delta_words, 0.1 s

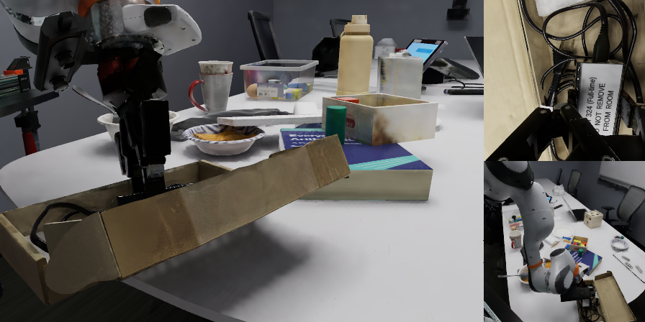R -104 174 429, 18 88 -44, -47 47 75, 46. Camera 210, 0 30 96, 100 0 0

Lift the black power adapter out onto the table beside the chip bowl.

R left 4 up 4 away 5 tipaway 9 ccw 2 tipleft 7 close 40
